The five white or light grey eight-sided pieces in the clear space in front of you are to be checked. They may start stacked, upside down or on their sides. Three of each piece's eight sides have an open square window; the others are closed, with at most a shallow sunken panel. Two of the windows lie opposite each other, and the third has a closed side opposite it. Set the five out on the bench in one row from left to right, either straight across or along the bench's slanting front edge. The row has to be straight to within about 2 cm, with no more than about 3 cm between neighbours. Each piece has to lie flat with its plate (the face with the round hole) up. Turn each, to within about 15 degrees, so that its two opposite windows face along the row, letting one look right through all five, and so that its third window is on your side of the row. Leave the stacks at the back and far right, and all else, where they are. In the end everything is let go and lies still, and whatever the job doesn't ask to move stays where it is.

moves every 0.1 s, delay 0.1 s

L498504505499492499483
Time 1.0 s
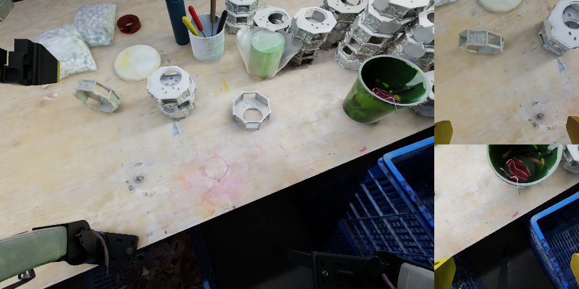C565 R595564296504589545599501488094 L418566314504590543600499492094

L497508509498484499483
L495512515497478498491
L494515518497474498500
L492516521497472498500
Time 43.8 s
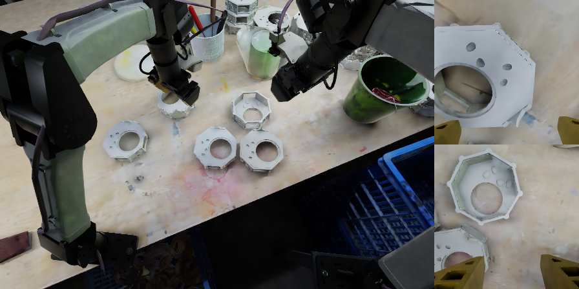C565 R539602331484596524583499556045 L468622342499600497582499443080

L504498502
L503498501
hold
hold
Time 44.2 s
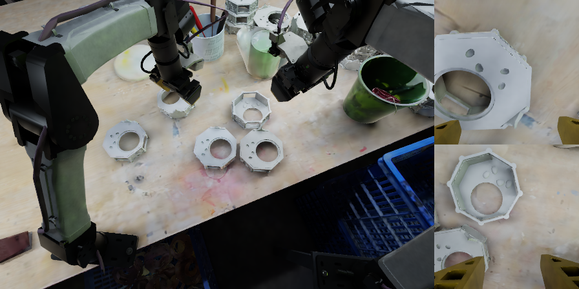C565 R539602331484596524583499556045 L470621343499600499582500442080

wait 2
L500511500
L500519500
L500522499
L500524499
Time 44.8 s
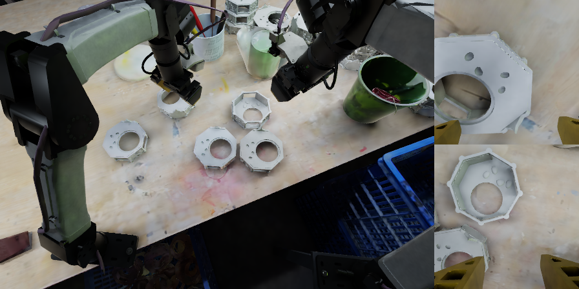C565 R539602331484596524583499556045 L470623343499600499581500442080

L501522500
L501519501
L500517500
L500513500
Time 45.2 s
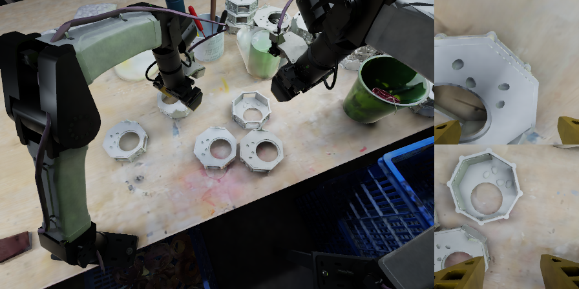C565 R539602331484596524583499556045 L470629343499600498581500442080

L500512500
L500512500
L500514499
L499516498
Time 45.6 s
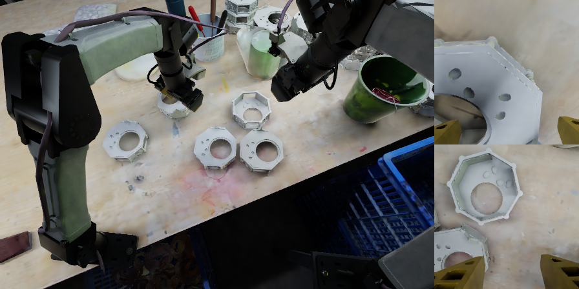C565 R539602331484596524583499556045 L470631344500600499581500442080

L499514497
L499510498
L499507498
L499505498
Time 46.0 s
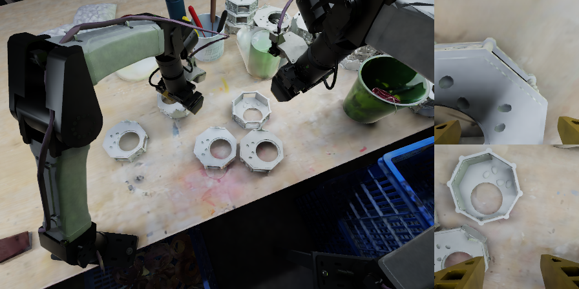C565 R539602331484596524583499556045 L470633343500600499581500442080

L499505497
L499505497
L499504498
hold
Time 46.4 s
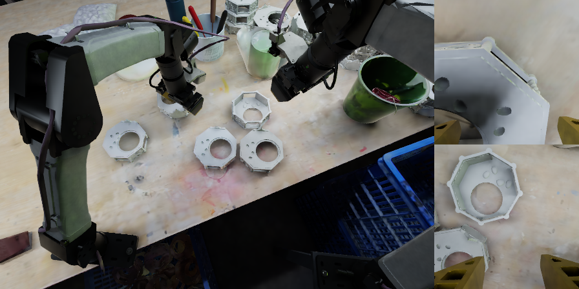C565 R539602331484596524583499556045 L470634343499600498581500442080

hold
hold
hold
hold
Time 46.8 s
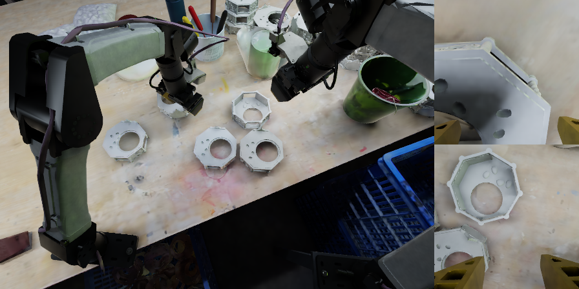C565 R539602331484596524583499556045 L470635343499600499581500442080

L500500499500500500460
L500500499500500500460
L500499499500500500460
L500499500500500500460
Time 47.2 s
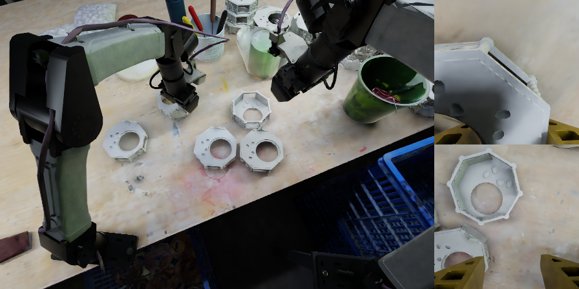C565 R539602331484596524583499556045 L470635343499600499581500442045

L500499500500500500460
L500499500500500500460
R488506498499497499500 L500484500
R476511496498494499500 L500469500
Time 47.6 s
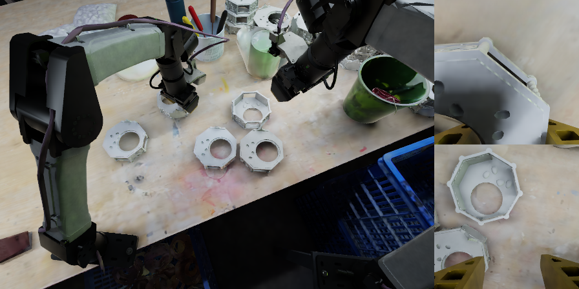C565 R539602331484596524583499556045 L470635343499600499581500442045

R474513496498493499500 L500463500
R466515494499492499500 L501457502
R464515495500493499500 L500455499
R472510498501495500500 L499461498
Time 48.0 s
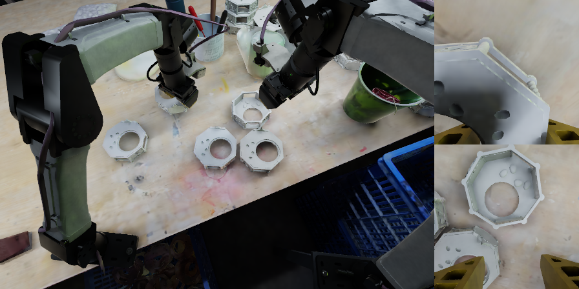C565 R532607329484597519578500562045 L470628344499600498581500442045

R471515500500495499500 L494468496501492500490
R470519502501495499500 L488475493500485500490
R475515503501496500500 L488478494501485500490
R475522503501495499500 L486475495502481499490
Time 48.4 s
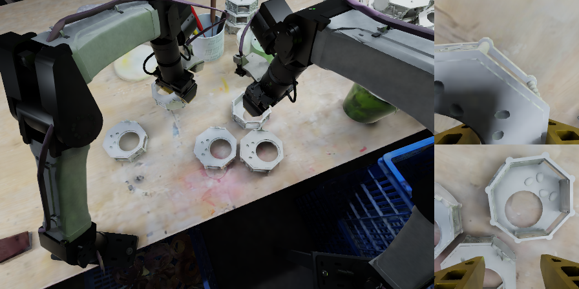C565 R522613327484597516574501567045 L469623343498600496584500446045

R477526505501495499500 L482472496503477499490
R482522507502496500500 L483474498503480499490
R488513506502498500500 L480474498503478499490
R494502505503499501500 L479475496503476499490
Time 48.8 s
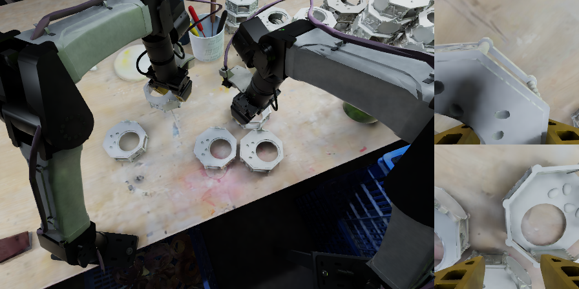C565 R517621327484598513571502571045 L466620342498600496592500462045

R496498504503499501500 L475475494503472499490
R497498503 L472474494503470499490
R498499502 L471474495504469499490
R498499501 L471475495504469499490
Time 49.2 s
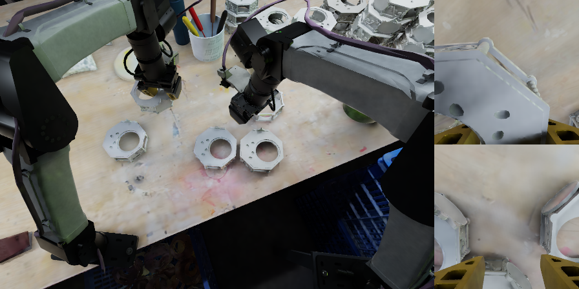C565 R516621328483598515571501571045 L459617340498600495599501486045

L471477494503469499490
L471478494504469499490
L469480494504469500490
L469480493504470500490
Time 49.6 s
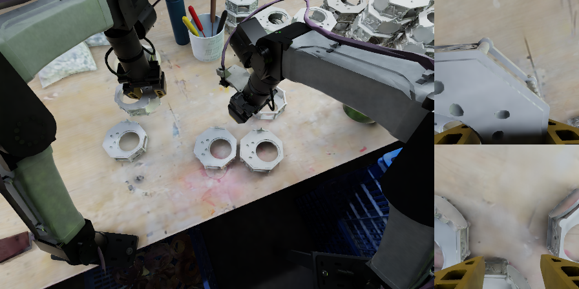C565 R515621329483597515570501571045 L450615338498600495599502515045

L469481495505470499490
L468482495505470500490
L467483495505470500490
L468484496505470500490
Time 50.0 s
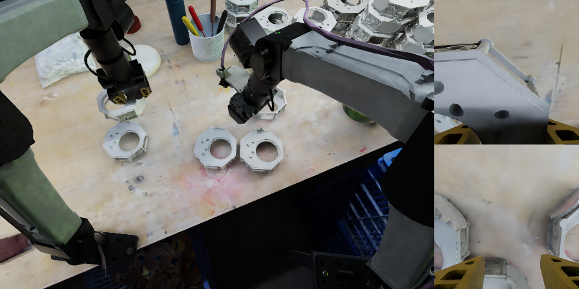C565 R515621328483597515570501571045 L440613335499600494591504542045

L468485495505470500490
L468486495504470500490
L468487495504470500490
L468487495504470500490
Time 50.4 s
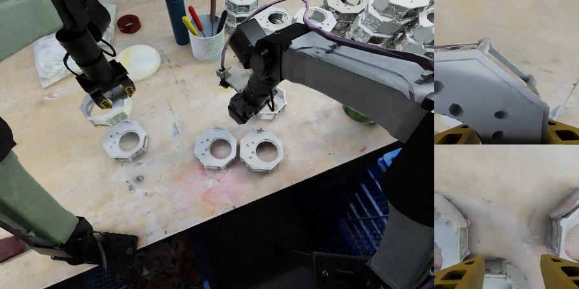C565 R515621328483597515570501571045 L430612333499600494575504566045

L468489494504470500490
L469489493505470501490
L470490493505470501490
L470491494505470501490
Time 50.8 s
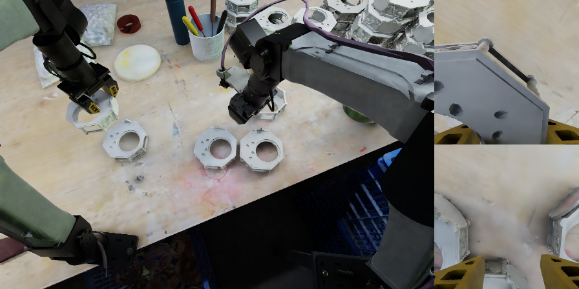C565 R515621328483597515570501571045 L420613331500600494552505585045

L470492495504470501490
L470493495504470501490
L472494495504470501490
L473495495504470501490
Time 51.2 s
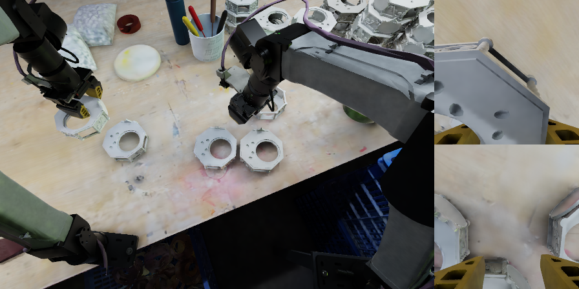C565 R515621328483597515570501571045 L411614329501600494526505596045

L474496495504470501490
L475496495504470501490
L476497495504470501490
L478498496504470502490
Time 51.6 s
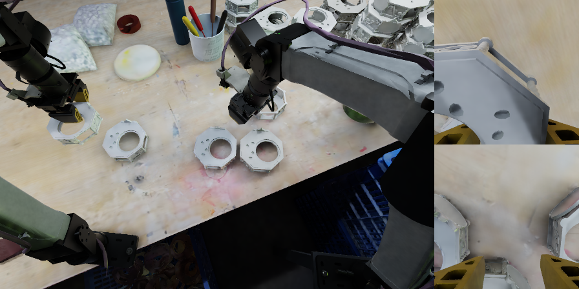C565 R515621328483597515570501571045 L403617327501600494497506600045

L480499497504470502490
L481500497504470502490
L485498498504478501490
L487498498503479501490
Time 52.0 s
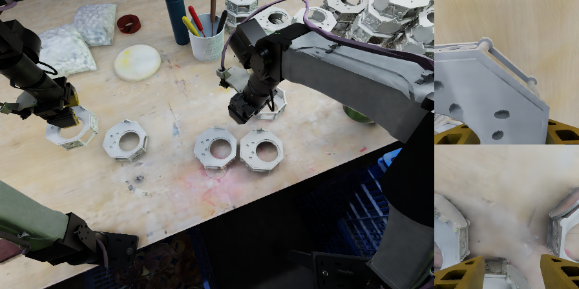C565 R515621328483597515570501571045 L397620326502600495471505595045

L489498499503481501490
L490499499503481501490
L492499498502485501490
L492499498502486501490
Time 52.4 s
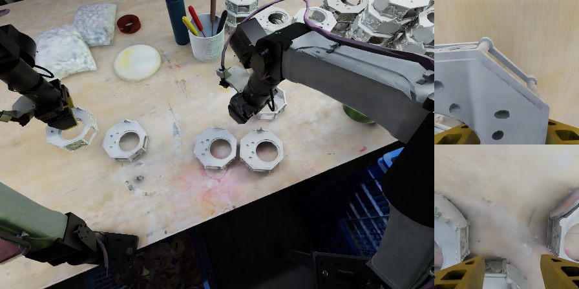C565 R515621328483597516570501571045 L395621326501600497455504589045

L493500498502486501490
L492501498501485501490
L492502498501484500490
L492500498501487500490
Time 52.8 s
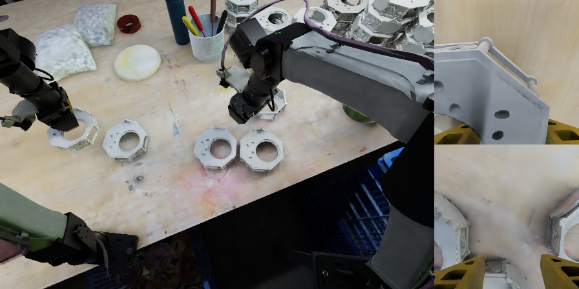C565 R515621328483597516570501571045 L393623325501600498445503583045

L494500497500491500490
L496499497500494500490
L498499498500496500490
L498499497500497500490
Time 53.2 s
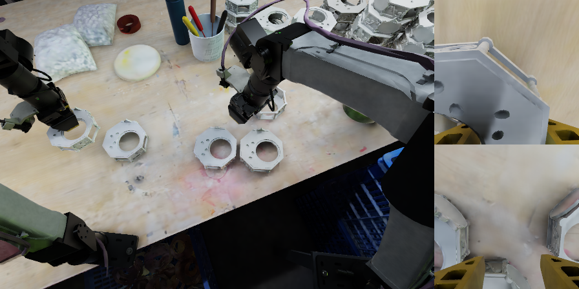C565 R515621328483597516570501571045 L392623325501600499439502579045

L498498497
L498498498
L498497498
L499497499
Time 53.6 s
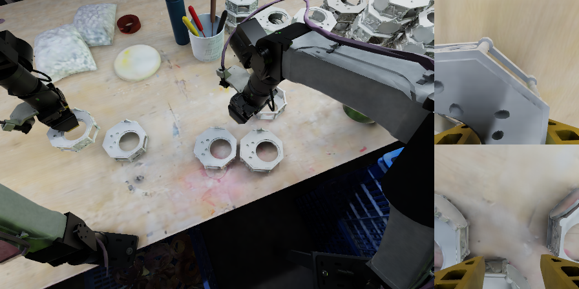C565 R515621328483597516570501571045 L392624325501600498437502578045

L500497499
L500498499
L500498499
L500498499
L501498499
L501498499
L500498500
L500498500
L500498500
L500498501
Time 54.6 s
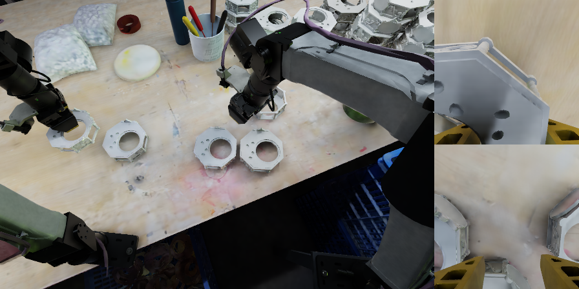C565 R515621328483597516570501571045 L392623325501600498437502577045

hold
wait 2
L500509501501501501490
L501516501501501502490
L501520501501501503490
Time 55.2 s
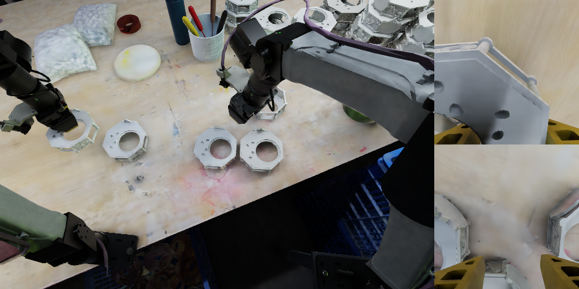C565 R515621328483597516570501571045 L392624324501600498437502577045

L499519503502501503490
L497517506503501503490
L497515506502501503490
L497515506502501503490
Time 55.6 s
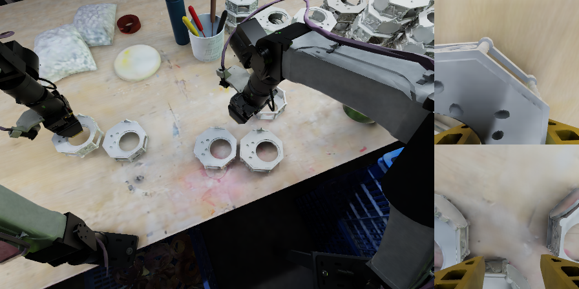C565 R515621328483597516570501571045 L392629323501600499437502578045

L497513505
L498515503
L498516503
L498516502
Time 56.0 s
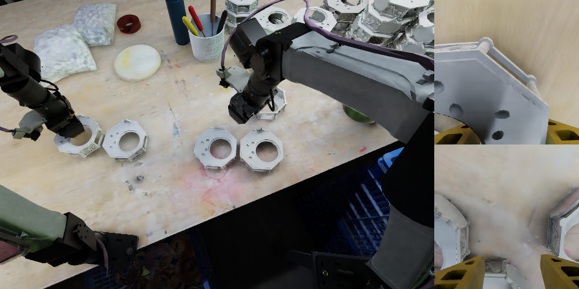C565 R515621328483597516570501571045 L392630324500600501437499578045

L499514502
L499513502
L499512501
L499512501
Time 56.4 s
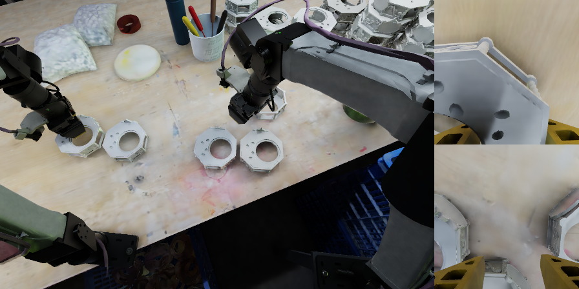C565 R515621328483597516570501571045 L392631324499600502437498577045

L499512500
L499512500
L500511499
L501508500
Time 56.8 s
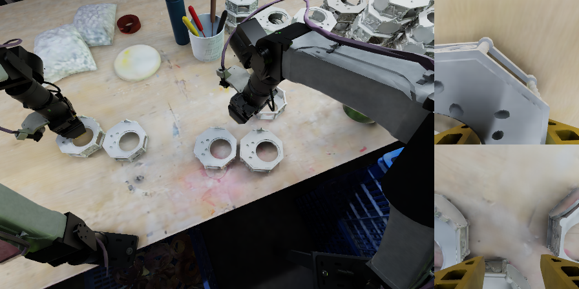C565 R515621328483597516570501571045 L391633324499600501437498578045

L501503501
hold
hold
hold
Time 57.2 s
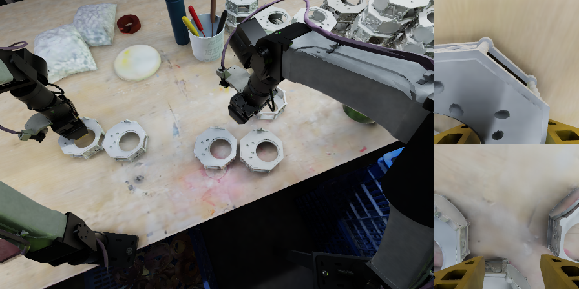C565 R515621328483597516570501571045 L391634325498600500437499578045

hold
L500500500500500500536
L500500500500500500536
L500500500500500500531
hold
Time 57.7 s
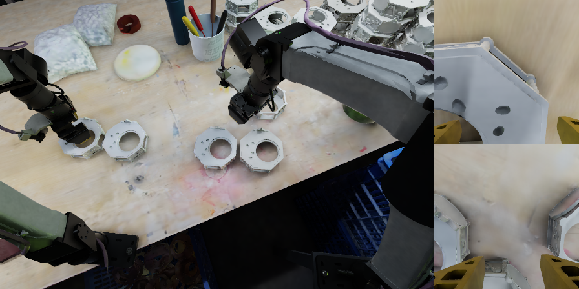C565 R515621328483597516570501571045 L391634325498600500437499578079

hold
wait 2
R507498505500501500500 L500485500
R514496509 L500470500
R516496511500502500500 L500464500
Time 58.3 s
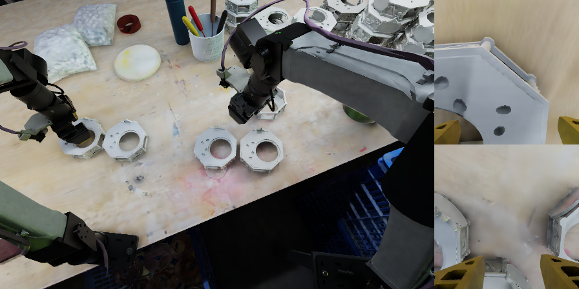C565 R515621328483597515570501571045 L391633324498600500437499578080

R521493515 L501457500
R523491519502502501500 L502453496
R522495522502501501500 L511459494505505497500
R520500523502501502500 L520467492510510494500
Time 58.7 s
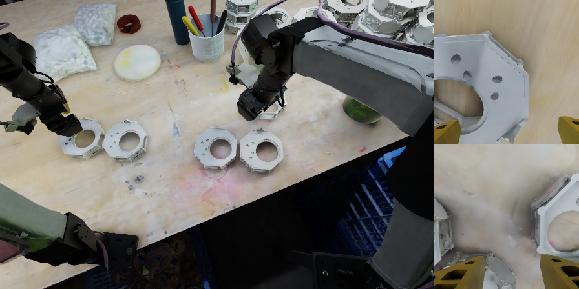C565 R522621331485598515572500569045 L391624326498600500438499578080

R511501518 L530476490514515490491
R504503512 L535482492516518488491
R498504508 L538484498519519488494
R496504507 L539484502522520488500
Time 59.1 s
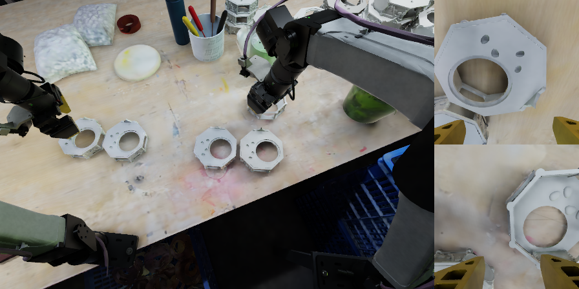C565 R528620335485598517574500568045 L398618321506599510447495585072

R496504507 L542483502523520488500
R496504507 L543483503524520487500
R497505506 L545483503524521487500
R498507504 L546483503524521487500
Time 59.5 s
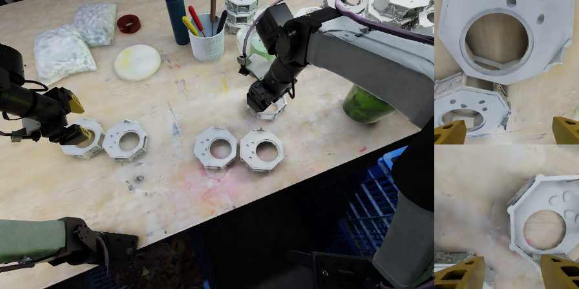C565 R527619336484597517573500568045 L410616318520595524462485591071

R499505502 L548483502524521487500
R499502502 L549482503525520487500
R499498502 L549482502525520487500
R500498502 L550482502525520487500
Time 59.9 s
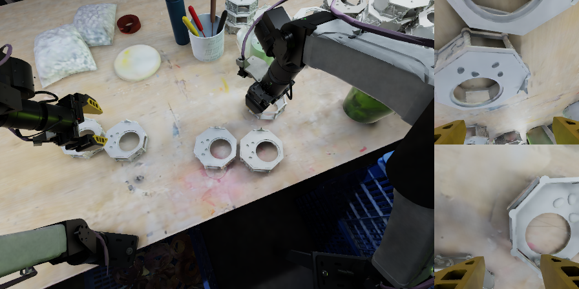C565 R526621336484597516572501569045 L424615315536587534477473594071

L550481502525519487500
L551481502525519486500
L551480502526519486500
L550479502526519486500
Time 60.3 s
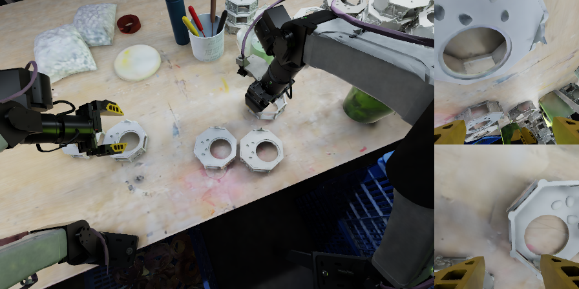C565 R526621336483597517572501569045 L438614312551576539491459591071

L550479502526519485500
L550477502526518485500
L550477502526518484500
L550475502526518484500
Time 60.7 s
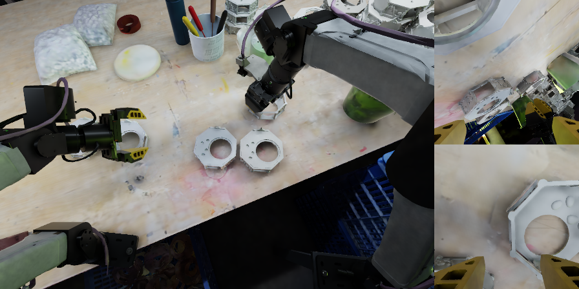C565 R526621336483597517572501569045 L453614309566563540502445583071

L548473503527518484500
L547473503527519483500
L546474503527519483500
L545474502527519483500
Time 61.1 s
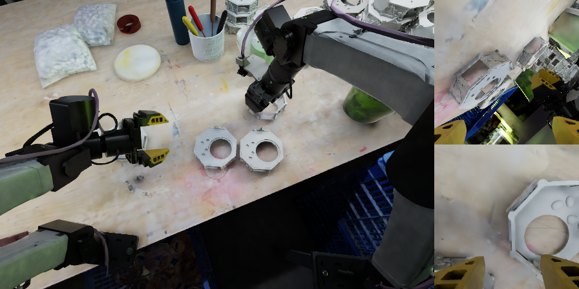C565 R526621336483597517572501569045 L467614307580548536509431572071

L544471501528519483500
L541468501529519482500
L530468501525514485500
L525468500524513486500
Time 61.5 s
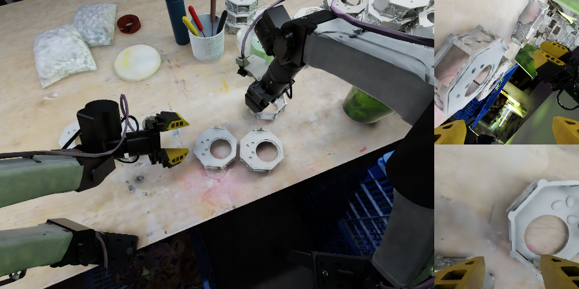C565 R526621336483597517572501569045 L480615307590534528512421560071

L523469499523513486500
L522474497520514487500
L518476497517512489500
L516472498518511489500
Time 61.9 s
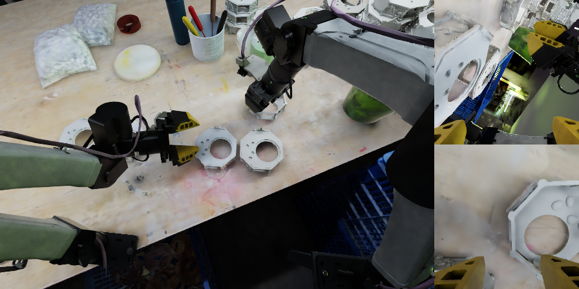C565 R526621336483597517572501569045 L486614307594524523510414549071

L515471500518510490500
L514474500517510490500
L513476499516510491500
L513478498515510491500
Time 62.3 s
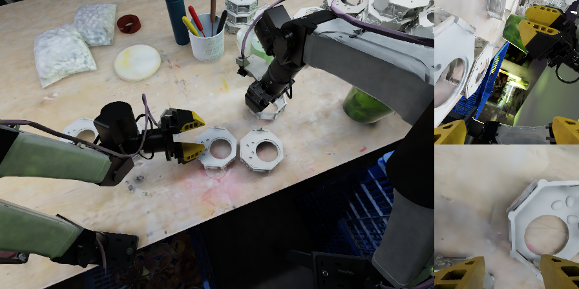C565 R526621336483597517572501569045 L490612307597518518509409542071

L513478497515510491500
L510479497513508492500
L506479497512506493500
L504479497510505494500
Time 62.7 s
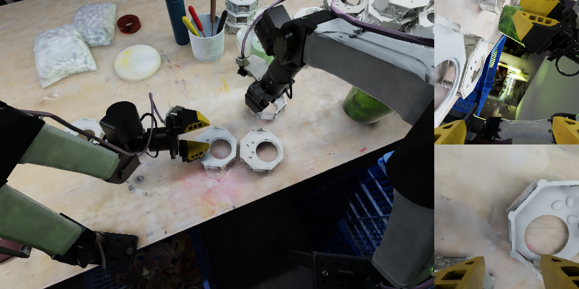C565 R526621336483597517572501569045 L492612307598513514507407536071

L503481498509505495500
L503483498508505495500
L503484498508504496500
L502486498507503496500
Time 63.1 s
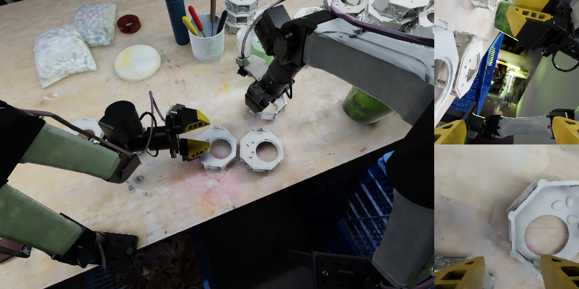C565 R526621336483597517572501569045 L493610306599511513506406533071

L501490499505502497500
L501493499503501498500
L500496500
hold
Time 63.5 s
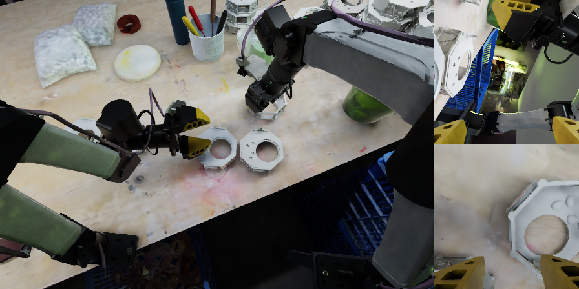C565 R526621336483597517572501569045 L493607306599507511504404528071

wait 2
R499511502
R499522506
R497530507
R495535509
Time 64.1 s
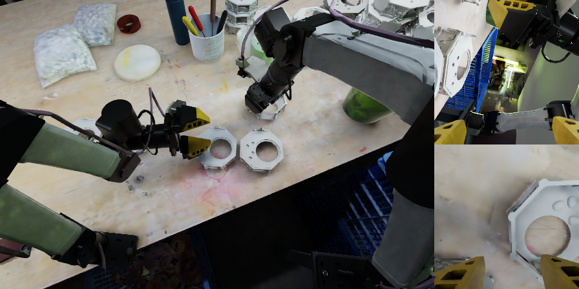C565 R526623337483597517572501569045 L493607306599507511504404528071

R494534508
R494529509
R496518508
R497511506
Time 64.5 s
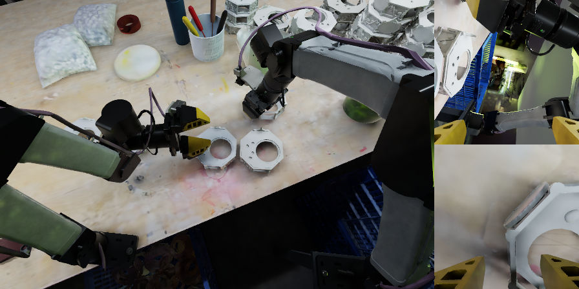C565 R525631338484597516572501569045 L493607306599507511504404528071

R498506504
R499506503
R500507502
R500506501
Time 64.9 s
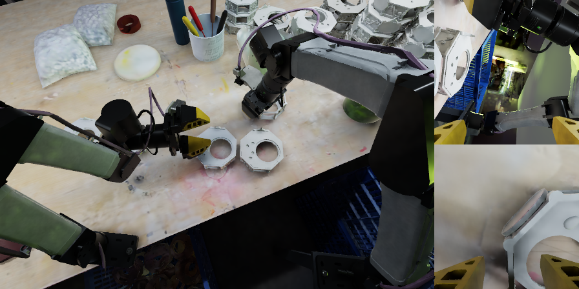C565 R525632339483597517572501569045 L493606306599507511504404528071

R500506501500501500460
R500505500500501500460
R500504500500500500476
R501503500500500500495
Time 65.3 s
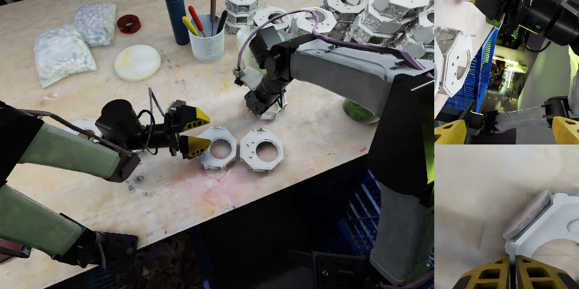C565 R525633339483597517572501569005 L493607306599507511504404528071

R501502500
R500503500
R500485499
R500466499
R500454500
R500444501
R495448503498504507496
